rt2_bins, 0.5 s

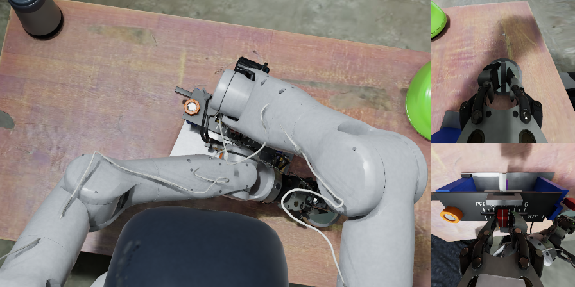R 404 -30 145, 0 1 -100, -24 -97 -1, 27. L 263 -249 76, -12 -86 -50, -99 14 0, 12. Camera 181 -15 1303, 15 2 -99, 15 -99 0

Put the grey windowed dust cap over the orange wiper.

0 128 128 128 128 128 128 200 123 153 158 145 93 104 255
